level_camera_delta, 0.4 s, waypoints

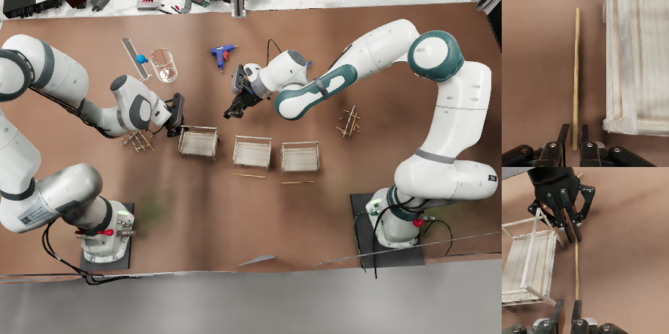R -86 1029 586, -66 73 -15, 10 28 95, 11. L -269 1130 568, 42 91 -3, -7 0 -100, 13. Camera 1145, 0 94 34, 100 0 0

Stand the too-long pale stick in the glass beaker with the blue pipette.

R500500500500500500499 L501487501500500500487
